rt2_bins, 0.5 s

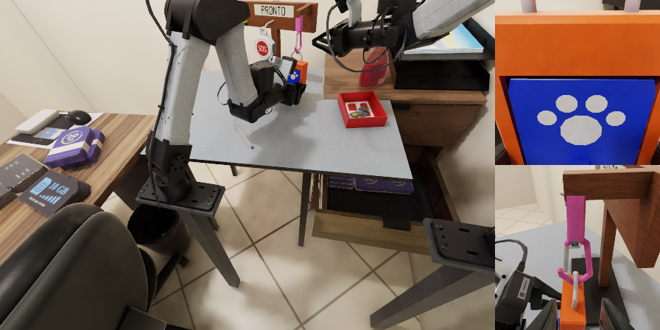R 443 31 196, 42 89 -20, 90 -43 -1, 29. L 456 103 57, 90 -39 -19, -40 -92 -2, 70. Camera -241 4 438, 62 29 -73, 28 -95 -14

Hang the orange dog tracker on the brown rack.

0 128 128 129 128 127 129 177 128 128 128 128 127 128 181
